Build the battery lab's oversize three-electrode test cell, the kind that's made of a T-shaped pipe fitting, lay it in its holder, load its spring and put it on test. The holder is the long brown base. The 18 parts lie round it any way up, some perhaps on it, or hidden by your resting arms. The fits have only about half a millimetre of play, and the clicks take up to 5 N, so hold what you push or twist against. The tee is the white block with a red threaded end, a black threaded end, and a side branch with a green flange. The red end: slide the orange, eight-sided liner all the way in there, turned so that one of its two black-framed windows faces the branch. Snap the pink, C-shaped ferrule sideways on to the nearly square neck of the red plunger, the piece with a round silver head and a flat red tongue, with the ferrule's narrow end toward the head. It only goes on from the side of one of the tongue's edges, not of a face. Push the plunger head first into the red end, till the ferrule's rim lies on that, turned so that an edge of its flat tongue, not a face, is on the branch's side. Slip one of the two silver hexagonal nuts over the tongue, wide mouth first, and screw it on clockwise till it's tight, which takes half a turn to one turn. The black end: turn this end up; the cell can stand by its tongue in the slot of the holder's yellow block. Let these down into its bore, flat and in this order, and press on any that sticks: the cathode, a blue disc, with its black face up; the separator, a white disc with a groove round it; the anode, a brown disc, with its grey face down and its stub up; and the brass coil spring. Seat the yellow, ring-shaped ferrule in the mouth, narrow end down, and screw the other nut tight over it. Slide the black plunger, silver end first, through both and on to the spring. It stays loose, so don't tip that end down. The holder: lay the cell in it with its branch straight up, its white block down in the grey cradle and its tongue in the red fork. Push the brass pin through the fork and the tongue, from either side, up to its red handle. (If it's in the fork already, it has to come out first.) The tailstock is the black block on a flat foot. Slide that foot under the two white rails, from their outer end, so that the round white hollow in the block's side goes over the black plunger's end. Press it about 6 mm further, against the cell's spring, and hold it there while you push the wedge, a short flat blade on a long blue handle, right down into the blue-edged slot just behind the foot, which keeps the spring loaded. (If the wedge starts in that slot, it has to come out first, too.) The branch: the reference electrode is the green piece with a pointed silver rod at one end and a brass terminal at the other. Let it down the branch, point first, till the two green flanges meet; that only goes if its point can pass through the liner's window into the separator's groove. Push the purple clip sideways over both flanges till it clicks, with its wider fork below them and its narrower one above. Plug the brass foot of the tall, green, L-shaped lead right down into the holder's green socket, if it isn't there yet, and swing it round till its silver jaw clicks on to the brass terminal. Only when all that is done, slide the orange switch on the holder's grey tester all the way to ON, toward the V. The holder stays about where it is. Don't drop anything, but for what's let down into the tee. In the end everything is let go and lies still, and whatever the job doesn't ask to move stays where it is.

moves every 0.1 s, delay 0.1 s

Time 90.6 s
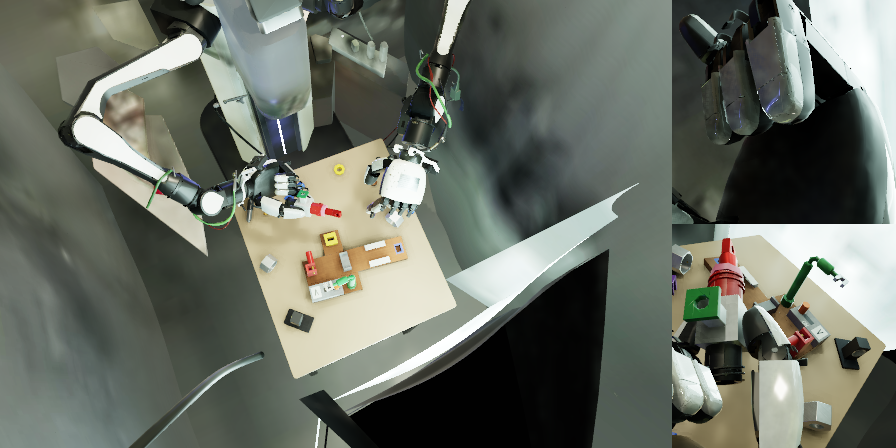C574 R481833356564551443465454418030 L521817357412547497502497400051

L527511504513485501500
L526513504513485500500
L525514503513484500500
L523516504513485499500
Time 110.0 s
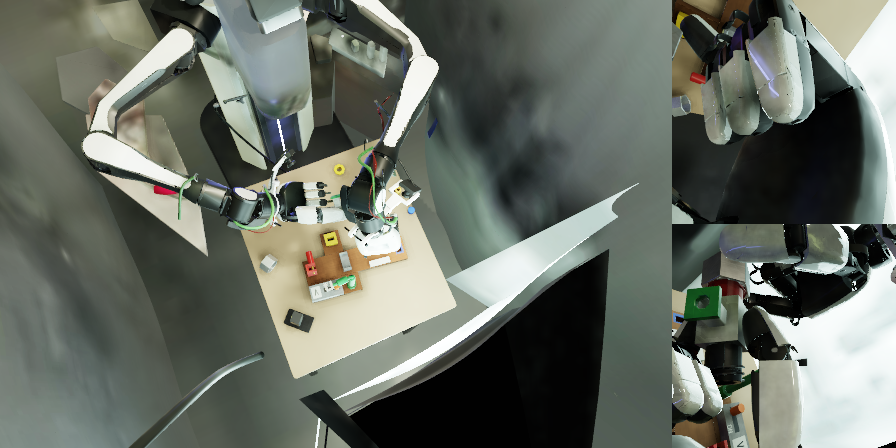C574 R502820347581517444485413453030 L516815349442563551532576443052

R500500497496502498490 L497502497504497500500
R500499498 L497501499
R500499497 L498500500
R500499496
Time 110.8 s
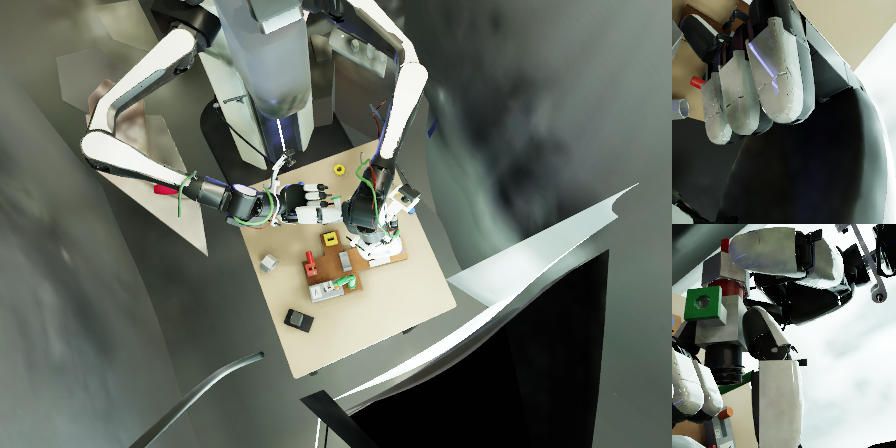C574 R502820347581511442482411459030 L516816348439560553534579449052

hold
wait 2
L500501501502500500500
L500502502504500501500
L500502501503499501470
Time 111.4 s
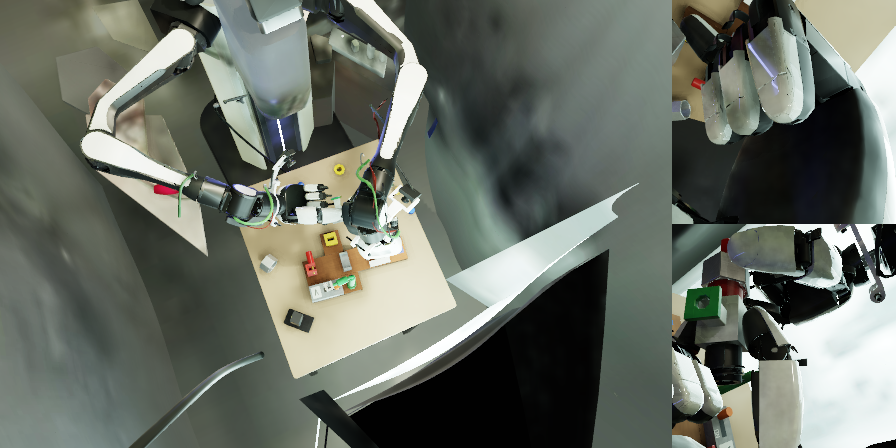C574 R502820347580511442482411459030 L516816348439558554533580451052

L500501501501499500470
L500500500500500500480
L501500500500500500492
L501500500500500500492
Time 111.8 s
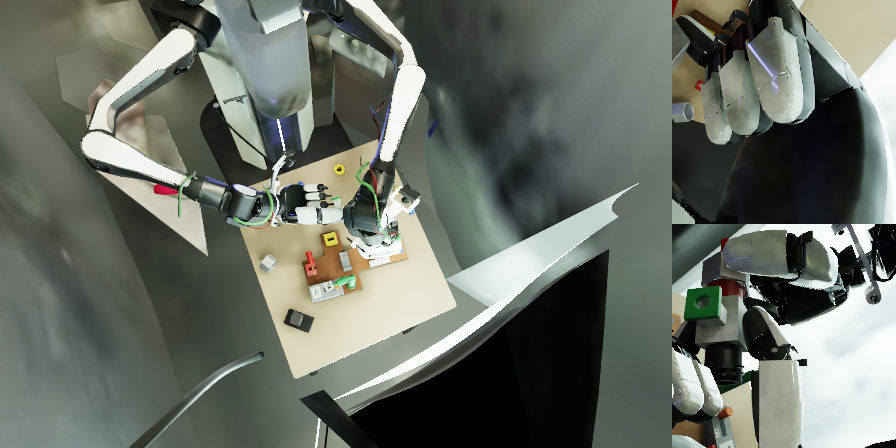C574 R502820347580511442482411459030 L516816349439557555533581453037

L500500500500500499492
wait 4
R500498503508499502490 L499498501493505500490
R500497506516499504490 L498496502487509500490
R500495506519499504490 L498495503484511500490
R500495506519500503490 L499495504483510501490
R499495506519500503490 L499495505484510501490
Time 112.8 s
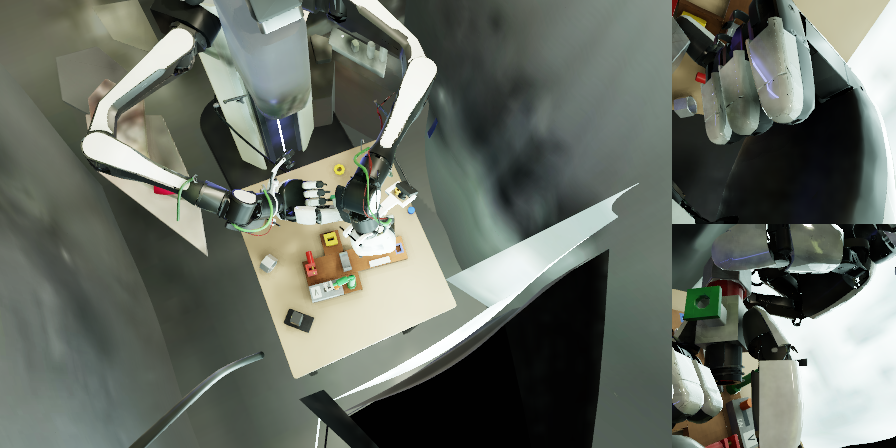C574 R501819348579524444485418444030 L515815349445565552530574439037

R499495506519499503490 L499495506484510501490
R499495505519499503490 L499496505483510501490
R499496505519499502490 L499496505483510502490
R499496505518499501490 L499496506485509502490
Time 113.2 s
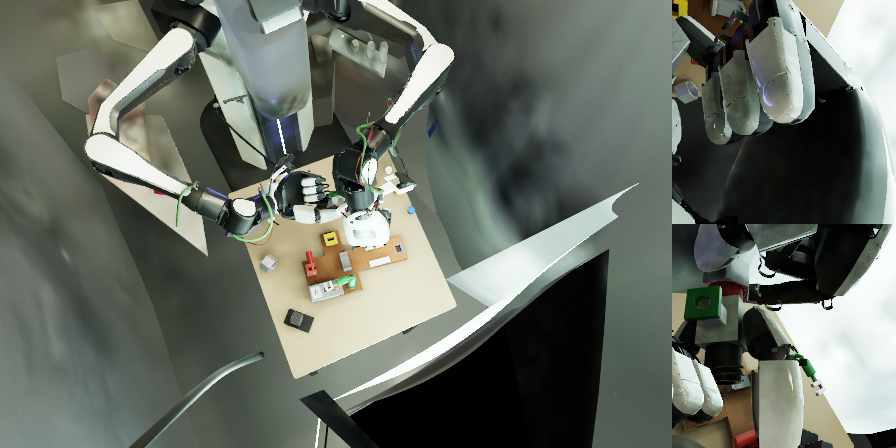C574 R500817349578541452488436424030 L514814350452576544520558421037

R499497505517500501490 L499497506486508502490
R499497505515500501490 L499498505488507502490
R499497505514499501490 L499498505489506503490
R499497505514499501490 L499498504490506503490
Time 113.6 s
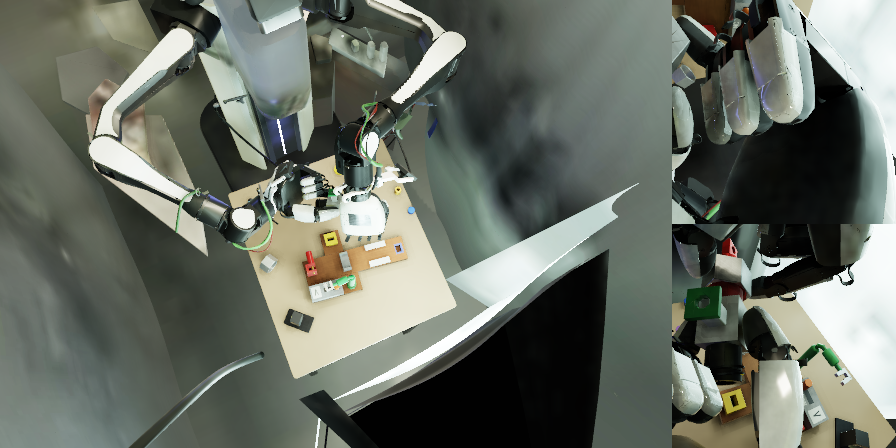C574 R500815351577553464488456411030 L513813351455583532508540409037

R499497505514500500490 L499498505490506502490
R499498505513500500490 L499499505490506502490
R498498505513500500490 L499499505490506502490
R498498505514499500490 L499499505490506503490
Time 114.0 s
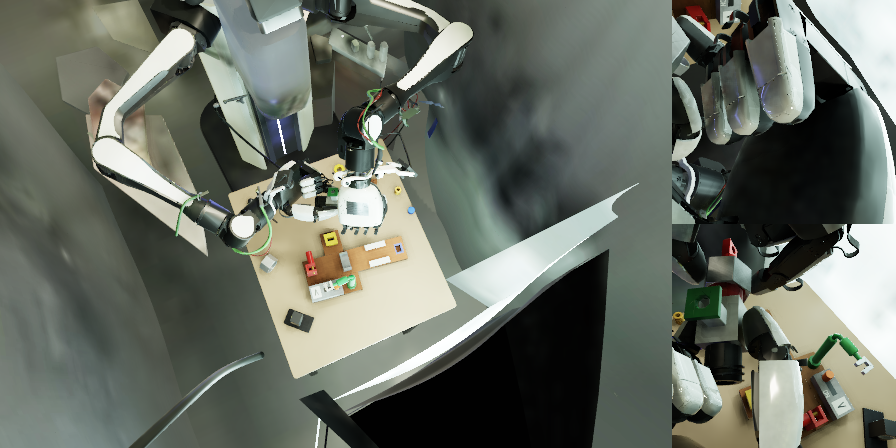C574 R500814352576559473487473405030 L513812351456587524500526403037

R498498505514499500490 L498499506490506503490
R498498505514500500490 L499499506490506503490
R498498505514500499490 L498499505490506503490
R498499505513499499490 L498500505491505503490
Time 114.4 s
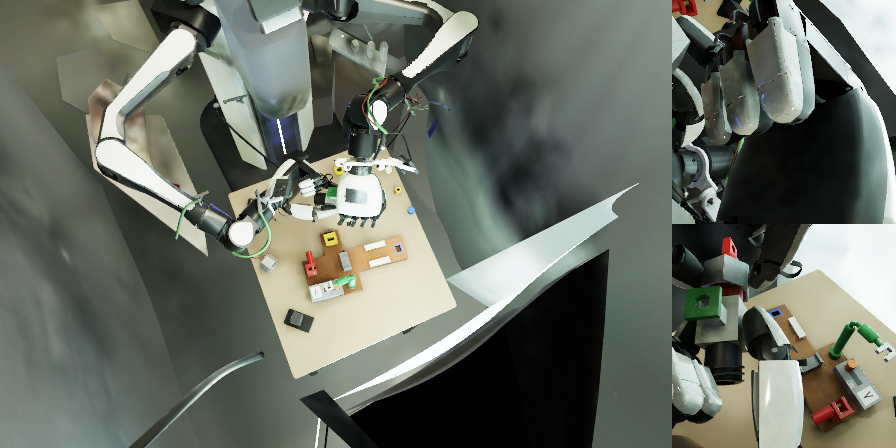C574 R499813353576563483485491401030 L512811352455588514492512401037

R498499505511499499490 L498500505492505503490
R499499505510500500490 L498500505493504503490
R498499504509500500490 L498500505494504503490
R498499504509499499490 L498500504495504502490
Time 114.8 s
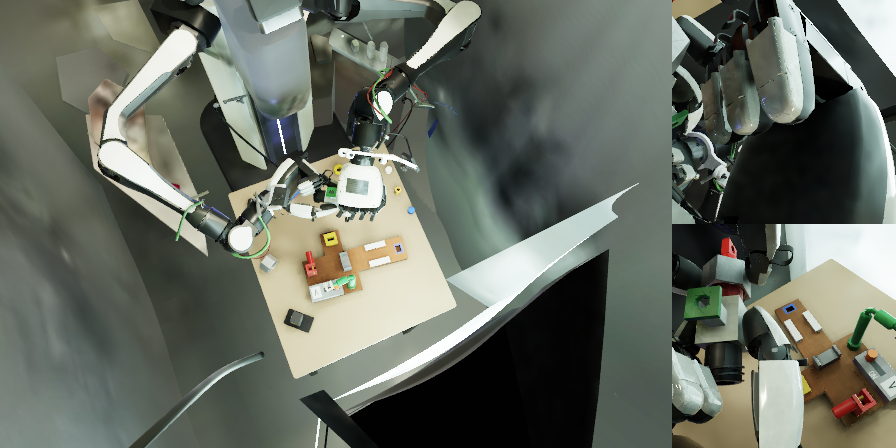C574 R499812354577563490484504401030 L512810353453588507487501401037

R498499504509499499490 L498499504495504502490
R500500500500500500490 L500500500500500500490
R500500500500500500490 L500500500500500500490
hold
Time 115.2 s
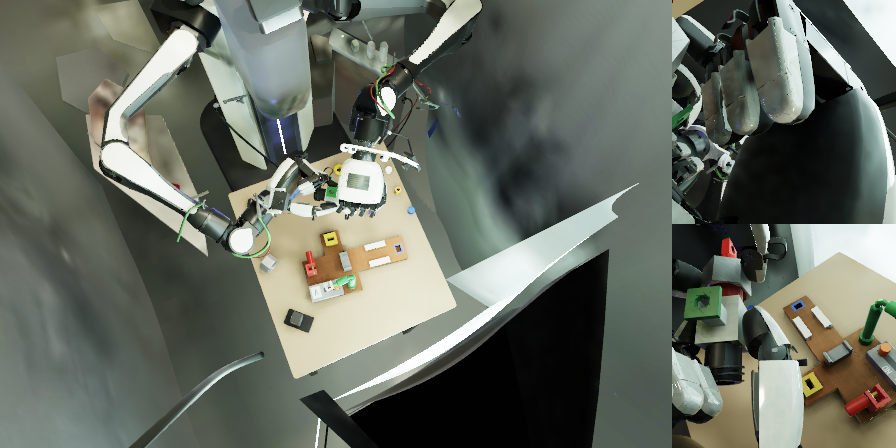C574 R499812355577564495484511402030 L512810353452587504484496401037

hold
L498499501
L498499501
L499500500496501501490
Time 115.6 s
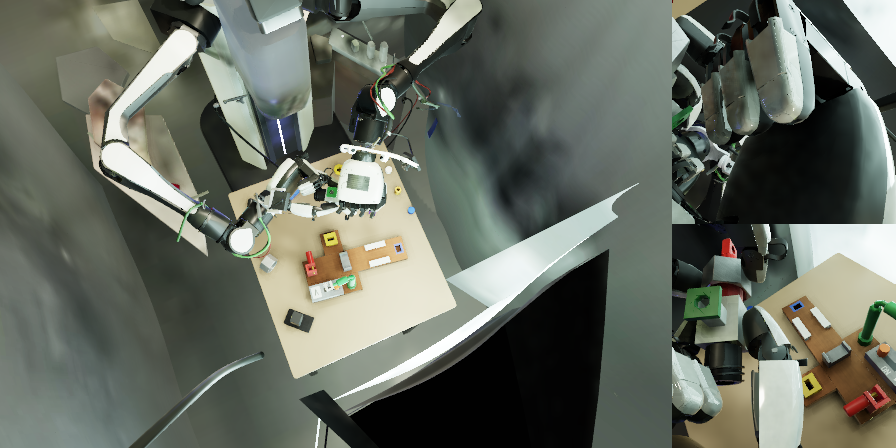C574 R499812355577563495484512402030 L512810353452588504484496401037

L499500500493502502490
L500501502491502502490
L500501502491502502490
L501501502491502501490
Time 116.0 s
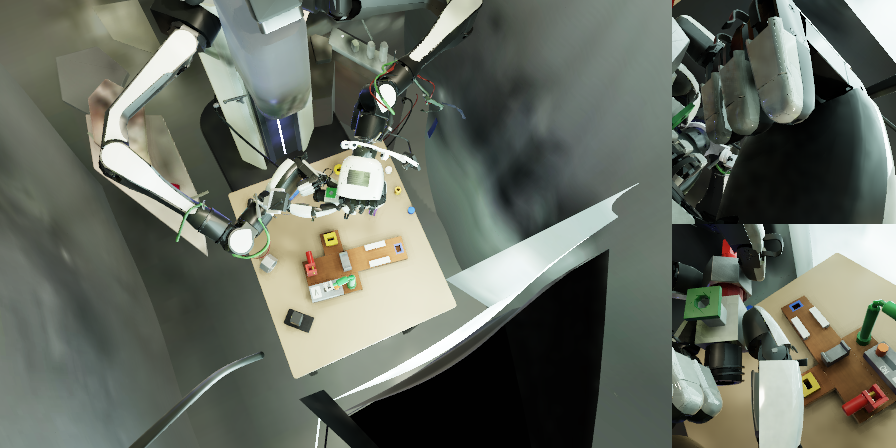C574 R499812354577563494484511402030 L512810353450587497482486403037

L501500502491502501490
L500500500500500500490
L500500500500500500490
L499498498
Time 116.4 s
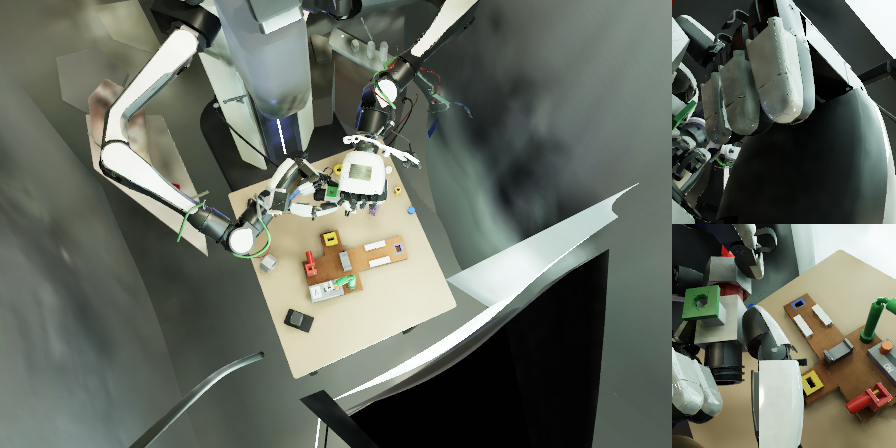C574 R499812355577564495484513402030 L512810353448585491482480404037

hold
hold
hold
hold
R499501500 L500500500500500499522
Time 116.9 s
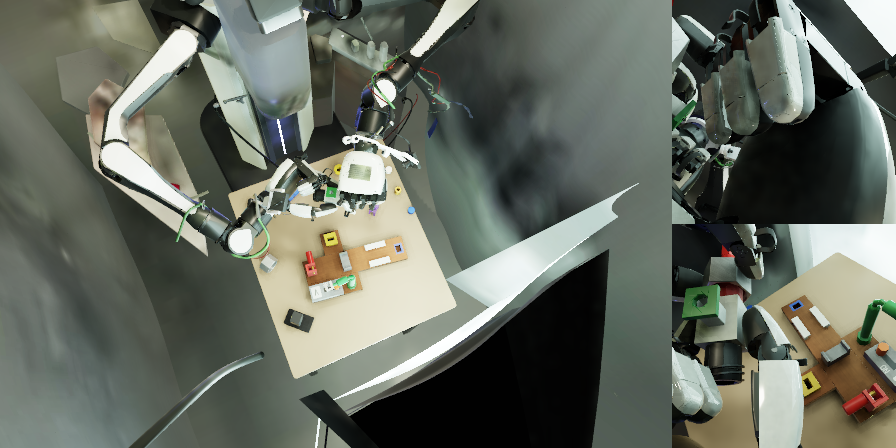C574 R499812354577563495484512402030 L511810353448585490482478404037

R499502500 L500501500500500499522
R499502500 L512494499501500500513
R499502501 L526486498501500500510
R499503499506504501490 L537481496499498502507
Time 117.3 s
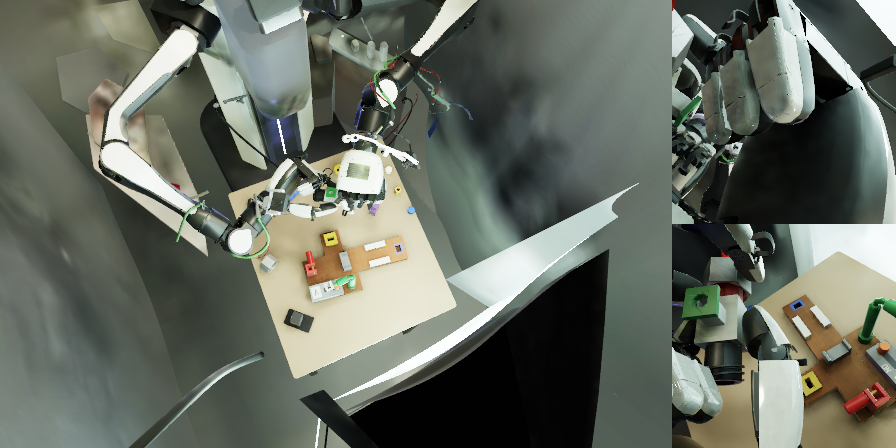C574 R499812354577564495484513402030 L511810354449586493479480404045

R499505498512509502490 L543482495499496502505
R498507499512510502490 L541500499502492501485
R496507499511509502490 L537515501504490501484
R496506499508507502490 L530522504506492499491
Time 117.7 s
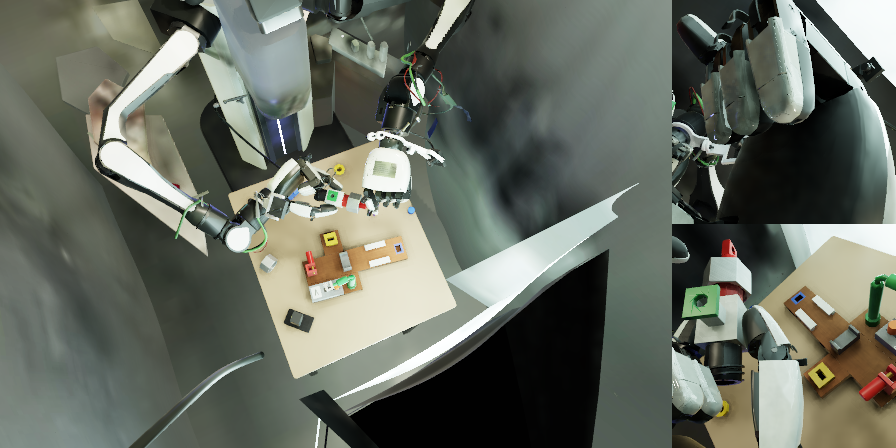C574 R499813354576565497473527408030 L525805352449586491482479404044

R497505499508507502490 L524528505507492499500
R498505500509508502490 L521533505506492499500
R498505500509507501490 L519536507507493498500
R497505501509507502490 L519537508507493498500
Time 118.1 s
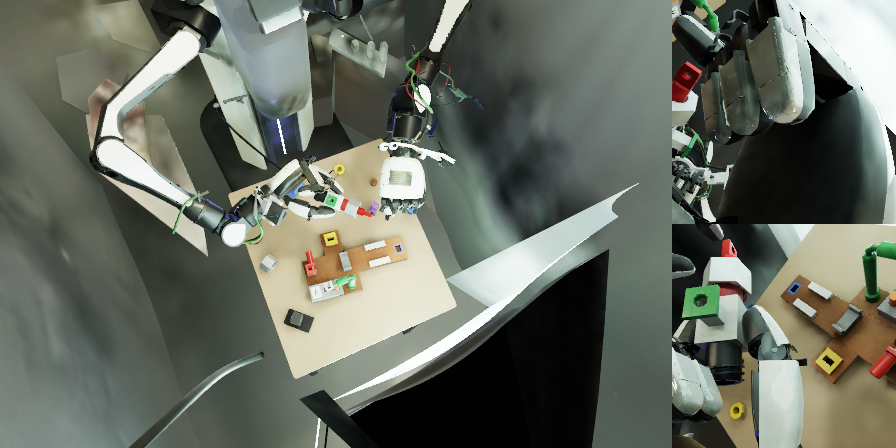C574 R499814352574567497462538416030 L533816353450586492492486401038

R497505500509508502490 L519537507507493498500
R497504501508507501490 L517533507507495497500
R497505502508506501490 L516533506507494497500
R498505501509507502490 L516535506506494498500
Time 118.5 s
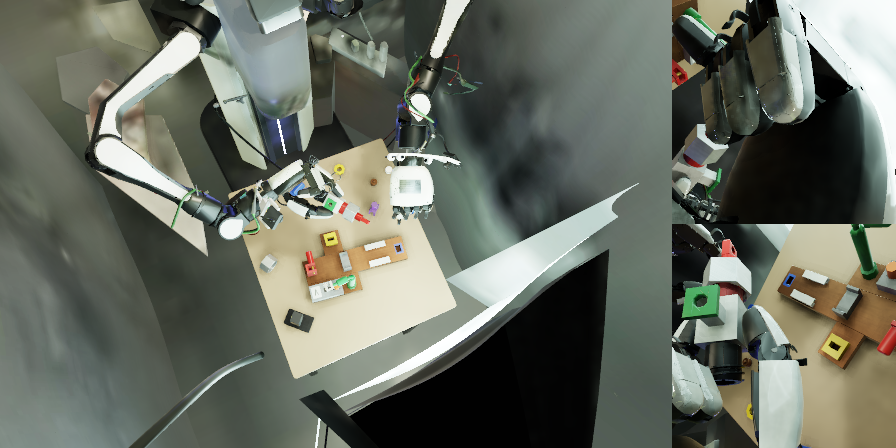C574 R499815352573568497453548426030 L540828356452587493501493400038

R498504501509507502490 L517537506507494498500
R498504501510508502490 L512524505505496498500
R497505501512510502490 L505510502502498498500
R497506501513510502490 L502502500
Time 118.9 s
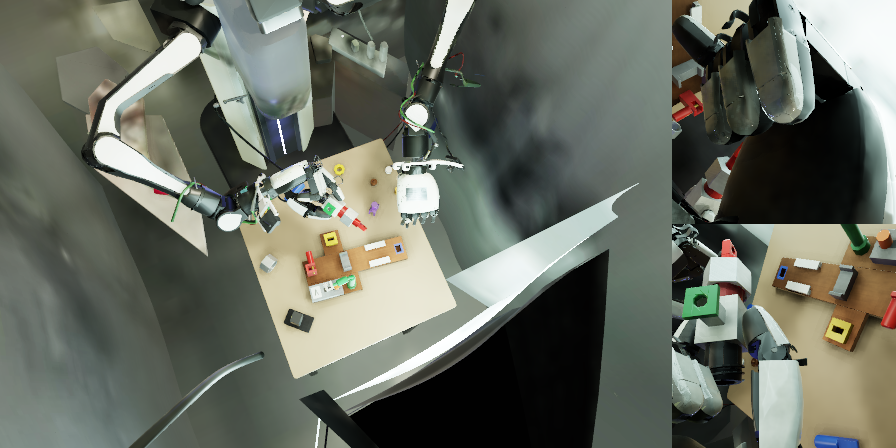C574 R498816350572570499443557441030 L545838358454589496507499400038

R498505503514510502490
R498505502513510501490
R498504503513510501490
R499504503514510502490
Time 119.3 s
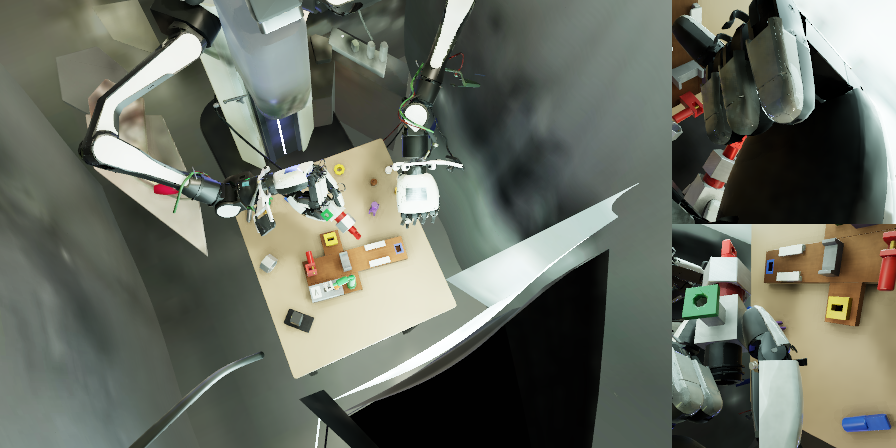C574 R498818349570571501434566464030 L545838358454589496507499400038

R499504504514510502490
R499503503513510501490
R500502503513509501490
R500502503513509501490
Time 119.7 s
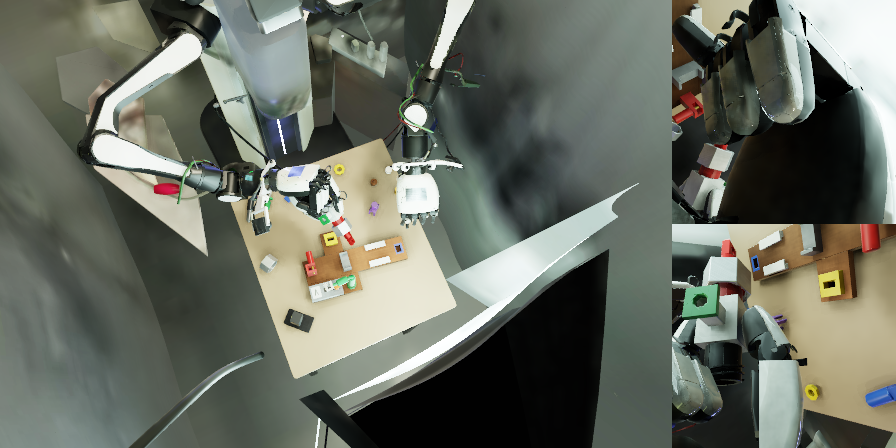C574 R497821348568573504428568491030 L545838358454589496507499400038

R501500503513510500490
R501499503513510500490
R502500503513509500490
R503499503513509500490
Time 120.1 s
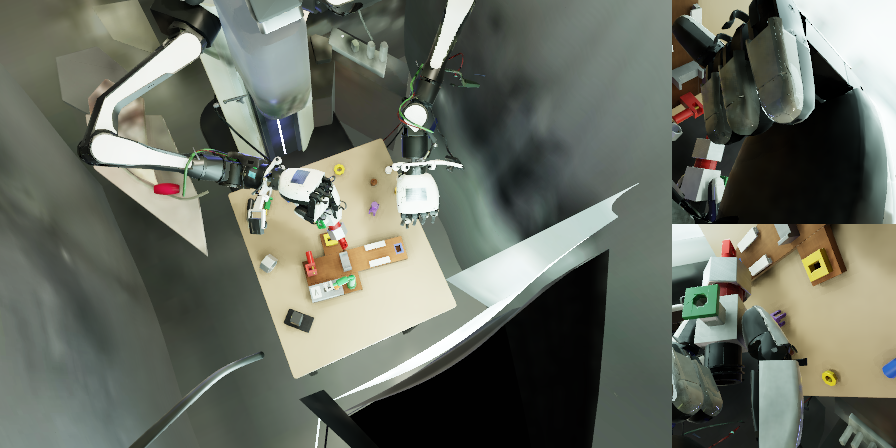C574 R496823346568573507427566517030 L545838358454589496507499400038

R503499502513510500490
R504498503513510500490
R504498503512509499490
R504498503512509499490
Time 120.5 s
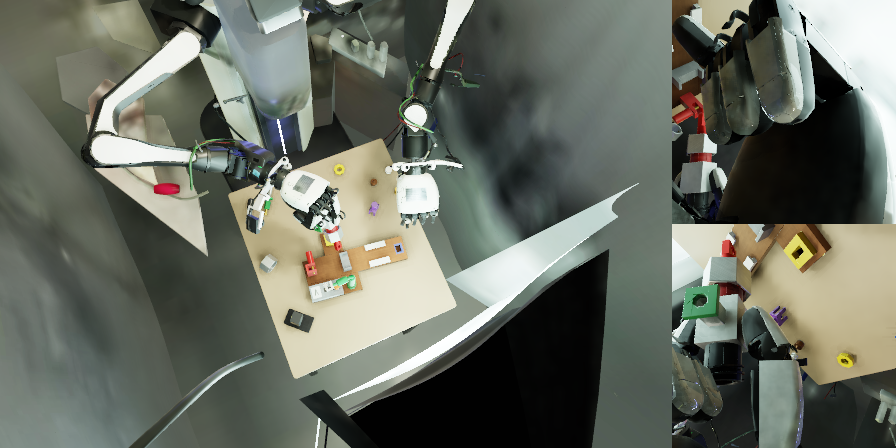C574 R495825345567573510430558542030 L545838358454589496507499400037

R504498501512510500490
R505497500513510499490
R506496501513510498490
R505496500512510499490
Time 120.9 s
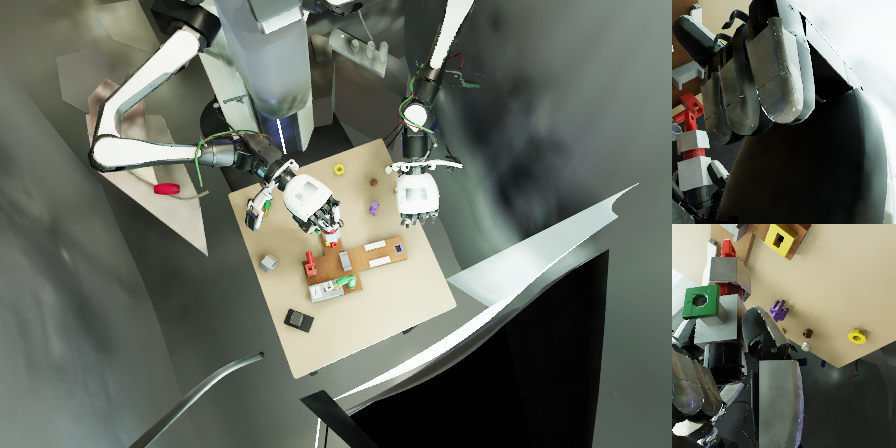C574 R495826345568572513437547561030 L545838358454589496507499400037

R505496499512510499490
R505496498512510499490
R505497497511511499490
R505497496511511500490
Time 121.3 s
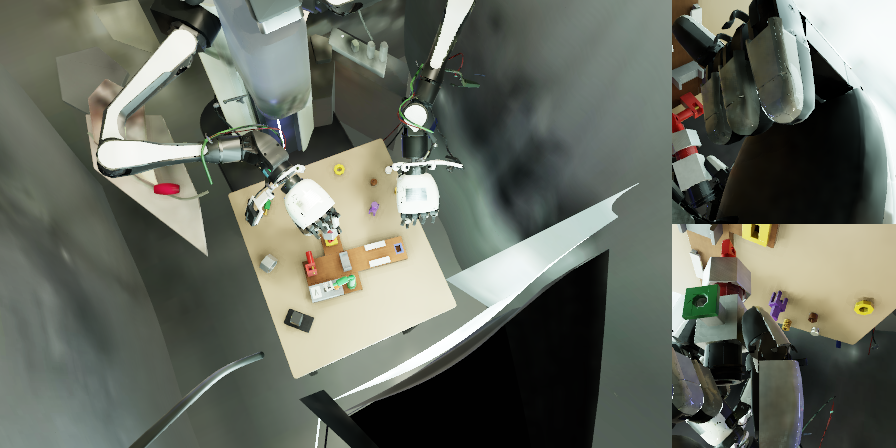C574 R495828345569570517448532579030 L545838358454589496507499400037

R505497496512511500490
R506496495512511499490
R506496494511511499490
R506497494511511499490
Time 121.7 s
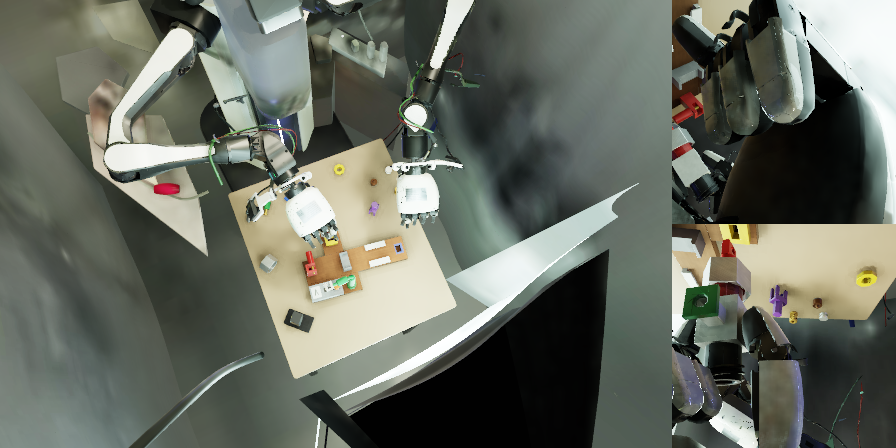C574 R495829344570569519462513591030 L545838358454589496507499400037

R505498494511511500490
R505501494506507500490
R505503494
R504505497
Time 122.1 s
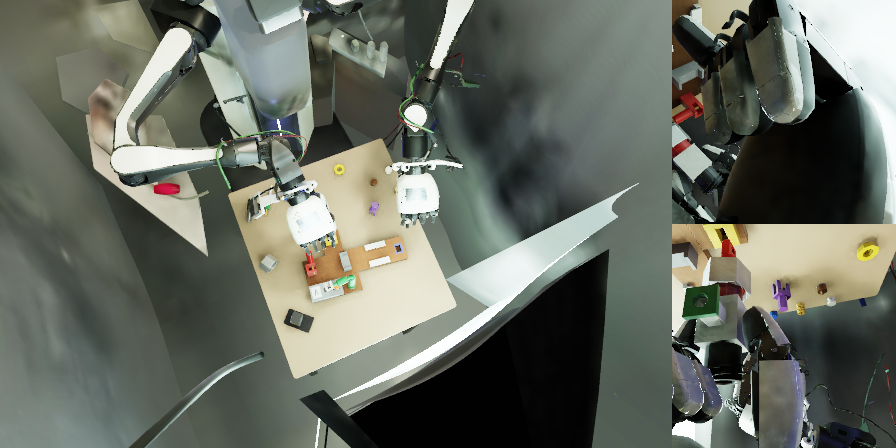C574 R495830343572567519476498597030 L545838358454589496507499400037

R502506498499500499490
R502506498
R502506497499500499490
R502505497
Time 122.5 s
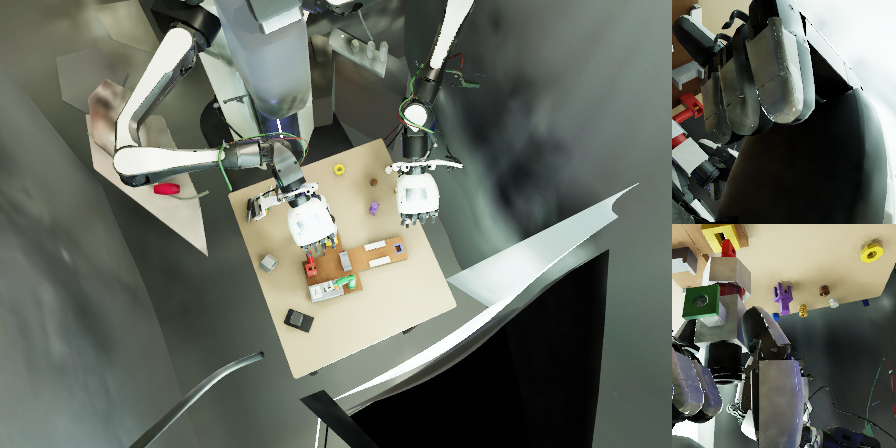C574 R495833343573566519477497597030 L545838358454589496507499400037

R502502497
R502499497
R502498497
R502498498
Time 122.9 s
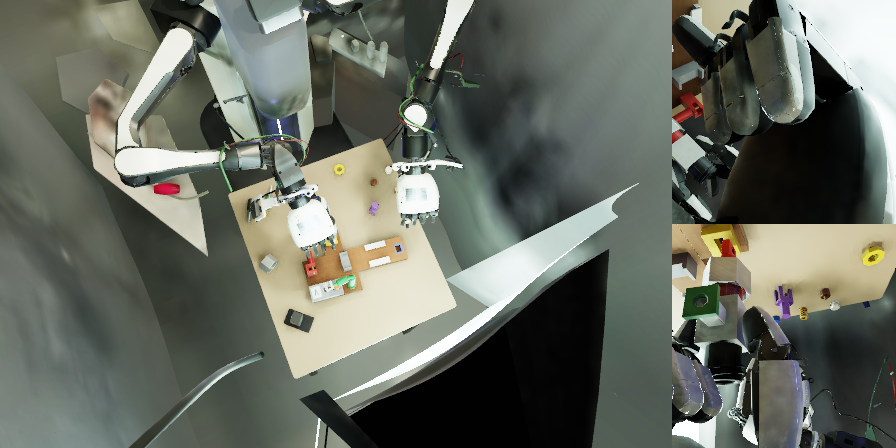C574 R495834343573566519477497597030 L545838358454589496507499400037

R502499499
R501499499
hold
hold
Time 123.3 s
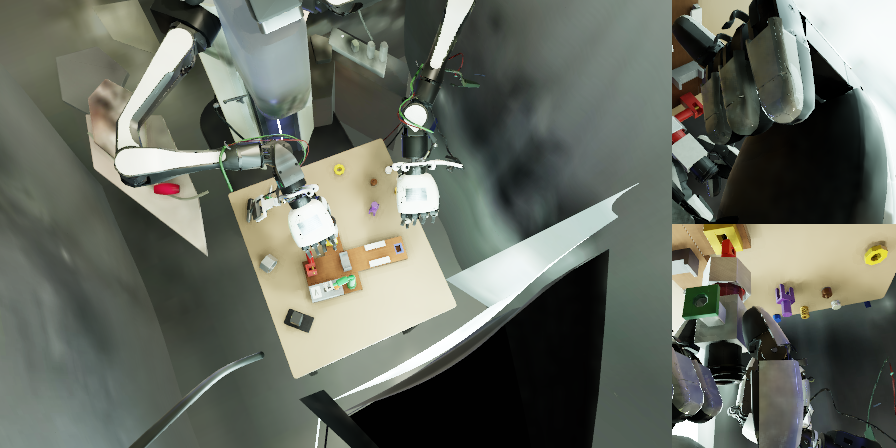C574 R496834342573566519477498597030 L545838358454589496507499400037

hold
R502501498499502501490
R503502496499504502490
R503501498
R503500501
R501500501
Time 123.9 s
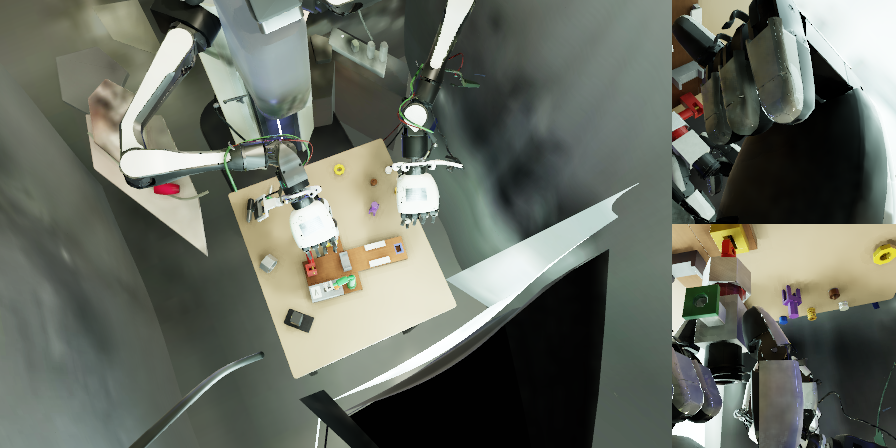C574 R496834341572567516480499598030 L545838358454589496507499400037

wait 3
R500502500
R499504500
R499506500
R499508500
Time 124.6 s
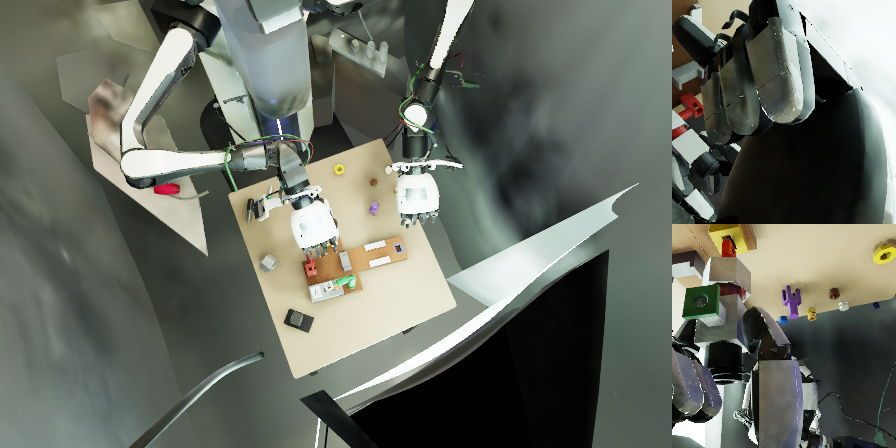C574 R496835341573567516480499598030 L545838358454589496507499400037

R500507500
R500507501
R500508500
R500507500
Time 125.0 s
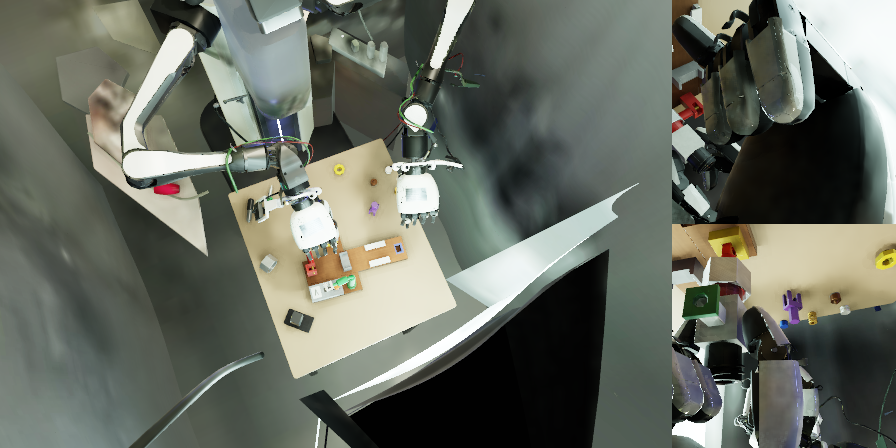C574 R496837341573567516480499598030 L545838358454589496507499400037

R500507500
R500507500
R500506500
R499504500
